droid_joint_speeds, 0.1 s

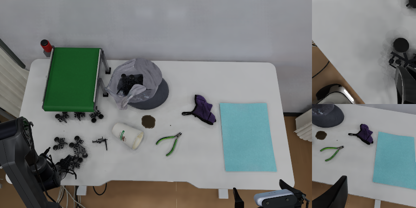R joints 2 -1 -25 4 70 -9, 90 -286 355, 75 9 -66, 16 -99 5, 125. L joints 21 131 -13 0 -47 -36, 191 378 49, 31 14 -94, 79 -59 17, 4. Camera 43 -4 1116, 37 0 -93, 0 -100 -1

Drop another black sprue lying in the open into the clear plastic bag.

[0.00, 0.00, 0.00, 0.00, 0.00, 0.00, 0.00, 0.05, -0.68, 0.14, 0.05, 0.56, 0.03, 1.00]
